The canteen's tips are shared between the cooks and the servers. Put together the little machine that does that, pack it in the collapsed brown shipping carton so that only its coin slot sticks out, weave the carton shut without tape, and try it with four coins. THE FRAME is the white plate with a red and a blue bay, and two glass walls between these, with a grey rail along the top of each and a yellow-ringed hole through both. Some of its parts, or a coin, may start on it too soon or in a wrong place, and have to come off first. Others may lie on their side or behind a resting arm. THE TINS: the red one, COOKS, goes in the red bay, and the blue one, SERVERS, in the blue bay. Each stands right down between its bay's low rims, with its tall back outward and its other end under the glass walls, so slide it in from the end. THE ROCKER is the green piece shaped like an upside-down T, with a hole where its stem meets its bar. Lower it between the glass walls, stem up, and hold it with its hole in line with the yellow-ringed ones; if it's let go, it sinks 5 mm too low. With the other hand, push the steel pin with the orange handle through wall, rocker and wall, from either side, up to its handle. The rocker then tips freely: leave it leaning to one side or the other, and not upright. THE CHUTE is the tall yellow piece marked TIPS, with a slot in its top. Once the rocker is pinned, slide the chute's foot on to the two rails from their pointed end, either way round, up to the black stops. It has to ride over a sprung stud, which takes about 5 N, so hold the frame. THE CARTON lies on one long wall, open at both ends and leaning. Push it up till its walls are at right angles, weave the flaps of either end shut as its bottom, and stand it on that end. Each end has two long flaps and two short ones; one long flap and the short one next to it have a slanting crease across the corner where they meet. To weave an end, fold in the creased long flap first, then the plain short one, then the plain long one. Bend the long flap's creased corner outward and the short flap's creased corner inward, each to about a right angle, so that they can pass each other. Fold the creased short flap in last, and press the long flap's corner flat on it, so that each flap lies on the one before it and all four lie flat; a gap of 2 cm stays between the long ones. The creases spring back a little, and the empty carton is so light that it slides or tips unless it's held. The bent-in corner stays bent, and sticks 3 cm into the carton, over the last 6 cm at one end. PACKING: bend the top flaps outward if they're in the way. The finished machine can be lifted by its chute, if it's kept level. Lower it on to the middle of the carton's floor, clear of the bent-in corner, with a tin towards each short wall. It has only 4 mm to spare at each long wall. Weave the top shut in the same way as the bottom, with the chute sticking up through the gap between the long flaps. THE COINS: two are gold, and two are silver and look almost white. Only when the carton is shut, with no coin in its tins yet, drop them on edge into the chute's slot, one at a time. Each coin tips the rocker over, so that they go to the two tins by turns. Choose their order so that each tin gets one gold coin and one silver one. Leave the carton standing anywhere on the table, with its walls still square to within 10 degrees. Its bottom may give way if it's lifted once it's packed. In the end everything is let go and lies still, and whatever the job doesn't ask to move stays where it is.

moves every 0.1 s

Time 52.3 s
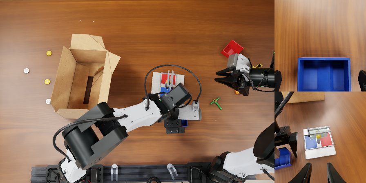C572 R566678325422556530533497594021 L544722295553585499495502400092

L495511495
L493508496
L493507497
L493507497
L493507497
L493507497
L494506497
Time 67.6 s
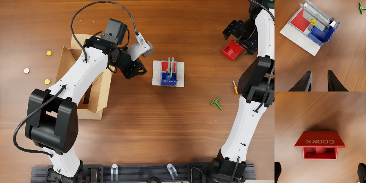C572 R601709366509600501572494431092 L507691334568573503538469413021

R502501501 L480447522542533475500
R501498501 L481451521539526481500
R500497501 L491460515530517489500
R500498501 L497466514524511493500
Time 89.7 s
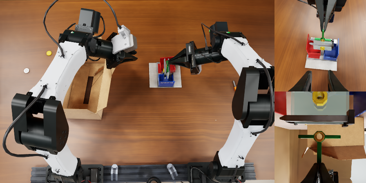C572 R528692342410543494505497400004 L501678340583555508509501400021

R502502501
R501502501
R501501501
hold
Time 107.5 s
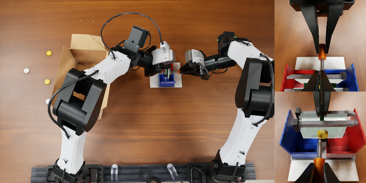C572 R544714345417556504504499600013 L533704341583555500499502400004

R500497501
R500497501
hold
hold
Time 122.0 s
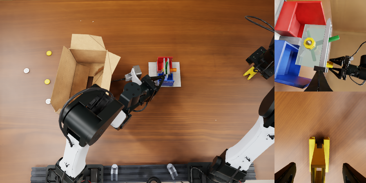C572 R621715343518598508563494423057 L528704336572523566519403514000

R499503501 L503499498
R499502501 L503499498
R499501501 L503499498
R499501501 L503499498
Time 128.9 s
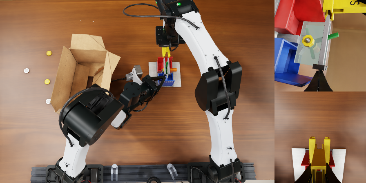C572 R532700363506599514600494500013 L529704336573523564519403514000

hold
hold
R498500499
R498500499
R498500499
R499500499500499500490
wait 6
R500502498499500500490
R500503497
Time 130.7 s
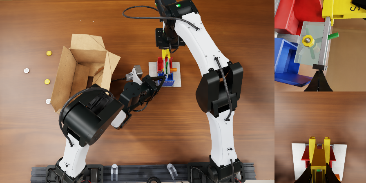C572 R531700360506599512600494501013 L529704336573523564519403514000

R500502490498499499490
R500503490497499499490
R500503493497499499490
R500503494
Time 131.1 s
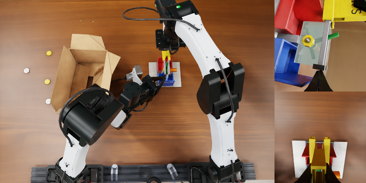C572 R531699359506599512600493502013 L529704336574523564519403514000

R500503495
R500503495
R500503495
R500503495
R500503495
R500503495
R499503496
R499503497 L498500501
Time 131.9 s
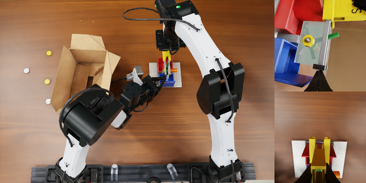C572 R532700358507599511600493502013 L529704335574523563519403514000

R499503497 L498500501
R499503497 L498500501
R499502497 L498500501
R499502498 L498500501
R499502501 L498500501
R499502501
R499502501
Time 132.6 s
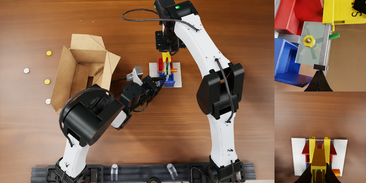C572 R532700357507599510600492503013 L529704335574523563519403514000

R499502501
R499502501
R499502501
R500502502 L503499498
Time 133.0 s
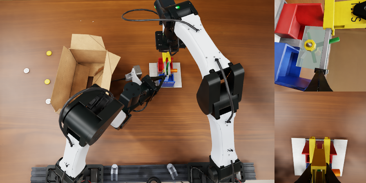C572 R532700357507599510600492503013 L528704336572524565519403514000

R500502501 L503499498
R500502501 L503499498
R500502501 L503499498
R500503496 L502497487500500498500
R500503491499500499490 L500495476500499497500
R500505486498501499490 L504498479
R501506484498503498490 L511497489
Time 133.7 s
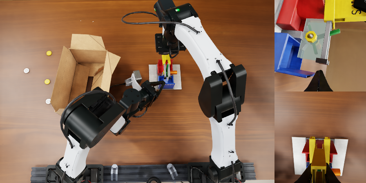C572 R531700354507599509600493503013 L529704331573522565518403514000

R502506483499503498490 L507497505500498500500
R503507482500503498490 L502499513501499501500
R505507481501503498490 L501498513
R505508478500502498490 L501497511
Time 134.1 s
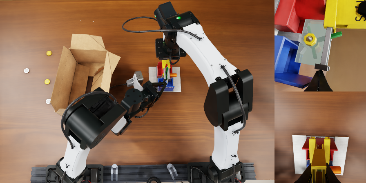C572 R531699350506599512600494501013 L530705330574524563518403515000

R505508477498502497490 L501497511
R505509477497501496490 L500497512
R504509476496500497490 L500497512502498501500
R503509475495498498490 L500497512502497501500
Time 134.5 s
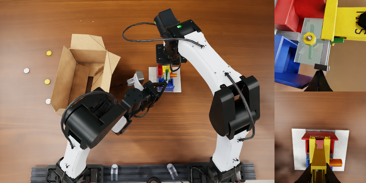C572 R531699345506599515600494500013 L531705330575524562519403515000

R502509480494498498490 L498497512502497500500
R502509486494499498490 L497497511502496500500
R502509490495499498490 L496498510501496500500
R502509491495499498490 L496499508501496500500
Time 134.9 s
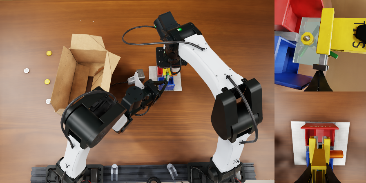C572 R531699342506599515600494501013 L531704331574523563519403514000

R502509491495499498490 L496499506501497500500
R502510492495499498490 L497500504
R502509493496500498490 L497500503
R502509493496500498490 L497500503
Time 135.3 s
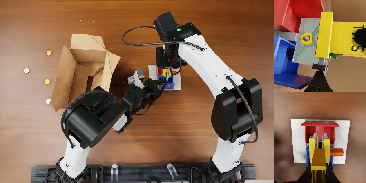C572 R531699342506599514600494502013 L531704332574523563519403514000

R503509493495500498490 L497500502
R503509493495500498490 L498500502
R503509493496500498490 L498500502
R503509493496500498490 L498500501
R503509493496500498490
R503509494496500498490
R503509494496500498490
R503509494496500498490
R502508491495500498490
R502508489495500498490
R501508486495500498490
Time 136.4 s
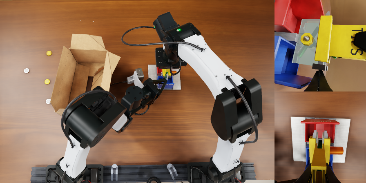C572 R531699341506599514600494501013 L530704333573523564518403513000

R500508482496499498490
R501508485496499499490
R501508485495500499490
R501507486495500499490
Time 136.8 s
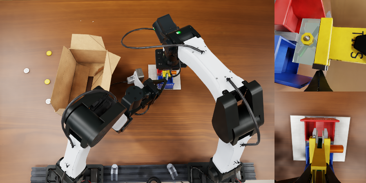C572 R531699341507599516600493501013 L530704333573523564519403513000

R500507486494500499490
R500507486494499499490
R500507487494499499490
R500507487494499499490
R500507487494499499490
R500507487494499499490
R500507487494499499490
R500507487494499499490
R500507487494499499490
R500507487494499499490
R501504493494499499526
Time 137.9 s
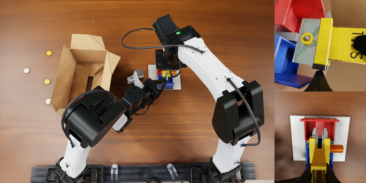C572 R531699341507598516600493501013 L530704333573523564519403513000

R502501500494499499526
R500499507497500500517 L495491482500499499500
R497491522506500502500 L499483455499504498500
R498483525510501502500 L502478450499509508540
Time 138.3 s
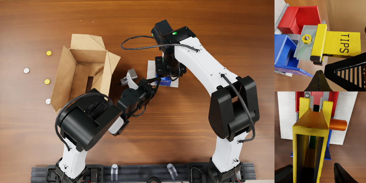C572 R532704333509600500600491503037 L524701332565523572519403514009

R498482526511501502500 L508476457500513519540
R497463523511501502500 L513475472502515525539
R495443520512501503500 L517473481503516526518
R512437511514497503513 L522473490503516528508
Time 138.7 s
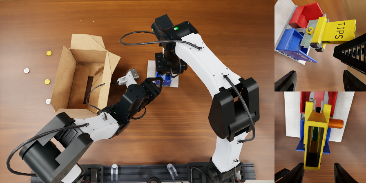C572 R531697334508600502600492504040 L522697328557547568548414518057

R529438503516493503513 L523471492503517530500
R546444494520489505506 L523474494502518534500
R559454488522488507500 L522478495501518538500
R565469484523486507500 L523477498500518540500
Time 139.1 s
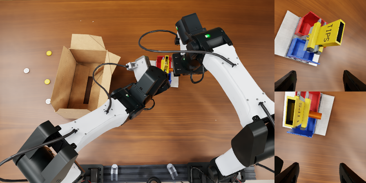C572 R545684330501598518599497511049 L524690330537570561581443515057

R565479481523483506500 L523481499498518543500
R565487479523481504500 L524483500497517542500
R564490479524480503500 L526481501497516540500
R558495481522481501500 L522496505496512528500
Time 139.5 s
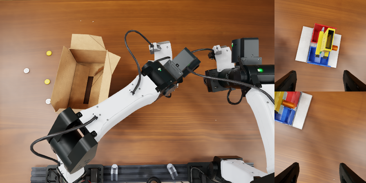C572 R568683321491592537598501521049 L528683334506583556599488507057

R552498484520481499500 L519511509495509516500
R544501488515485498500 L512519501493507508500
R541502492511489496500 L511518492493506504500
R525497498509492496500 L510513487493505501500
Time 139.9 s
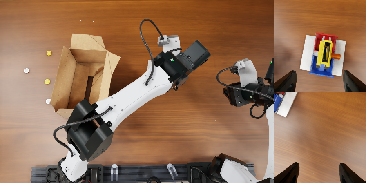C572 R582687315486589544595501530049 L529684339498583556600499505057

R513493503508494496500 L512512485493505500500
R506491506507496497500 L512513484493505500500
R507492506506499497500 L512514484492506500500
R508492505505501497500 L511513486493505499500
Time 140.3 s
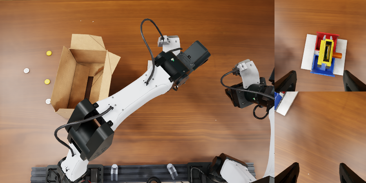C572 R584686315484587546594498535049 L529685338497584555600501504057

R506493503504501498500 L511509488494504498500
R504494502503501499500 L509505490496503498500
R503496502 L506503494498502499500
R501497502 L503501497
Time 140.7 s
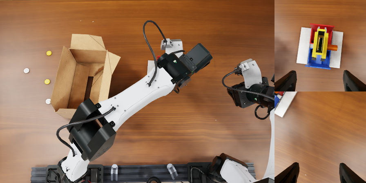C572 R585685316486586548594496534049 L531687335500586551600499501057

R501498501
R501498501
R501498501
R501498501
R500498501
R500498501
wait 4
L501510507499505500500
L502519514498511500500
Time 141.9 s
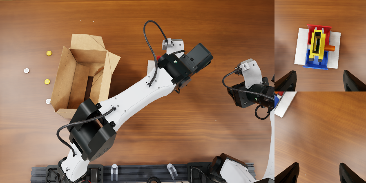C572 R585685316486586549594496534049 L533687336504585552600497498057

L499525519497512501500
L492530521496511504500
L492530518497508503500
L495529513497506502500
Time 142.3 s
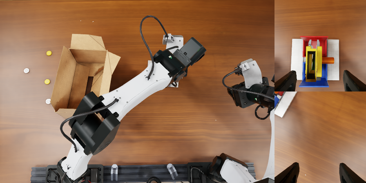C572 R585685316486586549594496534049 L533693343508585552599497489057

L494525511498503503500
L493521512499501503500
L493515509
L493509506
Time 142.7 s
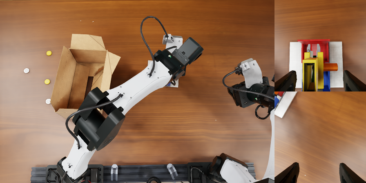C572 R585685316486586549594496534049 L533698345507585552599499488057

L493505504
L494504504
L494504503
L494504503
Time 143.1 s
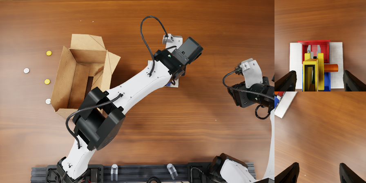C572 R585685316486586549594496534049 L533698346507585552599499488057

L494504502
L496504501
L498502500
hold
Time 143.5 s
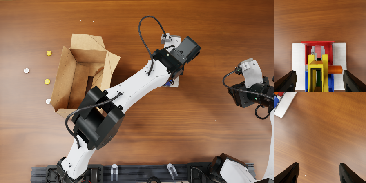C572 R585685316486586549594496534049 L532699347506585552599500488057

hold
hold
hold
L500500500500500500460
L500500500500500500460
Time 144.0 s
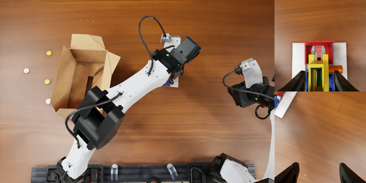C572 R585685316486586549594496534049 L532699346506586551599500488027

L500500500500500500471
L500500499500500500488
L501500499500500500494
L501500499500500500494
L501500499500500500494
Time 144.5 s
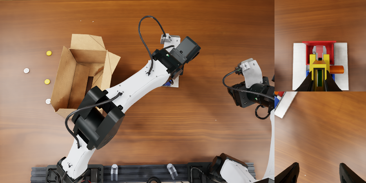C572 R585685316486586549594496534049 L531700347506586551599500488013

L501476499500500499490
L501451499501500498490
L497428499503500497490
L497410504507500493490
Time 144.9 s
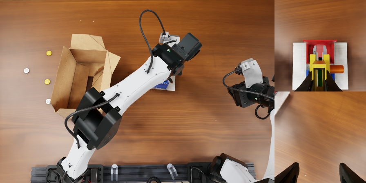C572 R585685316486586549594496534049 L528694343501589545599505487013

L492398505509500492490
L486390503510500491490
L479391502511500491490
L474396500510501492490
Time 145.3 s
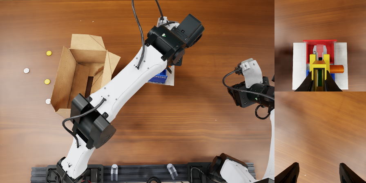C572 R585685316486586549594496534049 L523672342501590543599506487013

L460405492510502493490
L450412487510502492490
L440430482509502493490
L433439478509503494490
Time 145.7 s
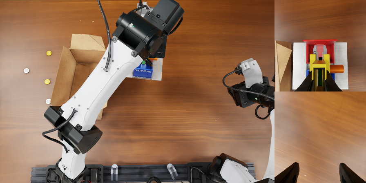C572 R585685316486586549594496534049 L507654339504589545599503487013

L430454476509504495490
L430467475508504496490
L431476473507505497490
L433479472506505497490
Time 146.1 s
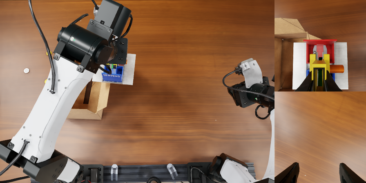C572 R585685316486586549594496534049 L482649332505588547599501488013

L437479474507506497490
L441479475508506497490
L451483481507505498490
L460487485505504499490
